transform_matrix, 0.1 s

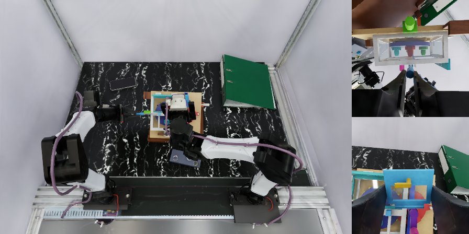R 308 -2 263, 100 -4 2, -4 -99 14, 66. L 318 191 163, 40 -73 -55, 79 -2 61, 12. Camera -178 10 968, 51 1 -86, 0 -100 -1
right matrix: -0.010 -0.040 0.999 0.308 0.141 -0.989 -0.038 -0.002 0.990 0.140 0.016 0.263; gripper: 0.066
left matrix: 0.455 0.794 0.404 0.318 0.685 -0.021 -0.728 0.191 -0.570 0.608 -0.553 0.163; gripper: 0.012

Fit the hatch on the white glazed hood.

right matrix: -0.062 -0.048 0.997 0.295 0.083 -0.996 -0.042 0.024 0.995 0.080 0.066 0.251; gripper: 0.024
left matrix: 0.454 0.794 0.405 0.318 0.686 -0.021 -0.728 0.191 -0.569 0.608 -0.554 0.163; gripper: 0.000
